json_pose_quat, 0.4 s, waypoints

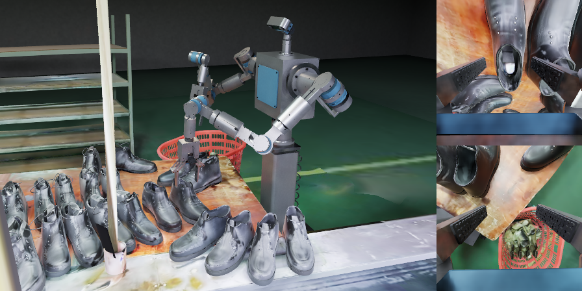R 345 -378 235, 24 5 -97, 54 -84 9, 92. L 533 135 131, 3 -17 -98, 99 17 0, 86. Camera 956 1671 887, -33 -88 -34, -94 35 0
{"right": {"position": [0.345, -0.378, 0.235], "rotation": [0.011, 0.951, 0.285, 0.122], "gripper": 0.092}, "left": {"position": [0.533, 0.135, 0.131], "rotation": [0.067, 0.641, 0.762, -0.057], "gripper": 0.086}}

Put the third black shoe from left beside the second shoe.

{"right": {"position": [0.363, -0.263, 0.213], "rotation": [-0.011, 0.954, 0.247, 0.167]}, "left": {"position": [0.514, 0.209, 0.200], "rotation": [0.068, 0.685, 0.722, -0.061], "gripper": 0.093}}
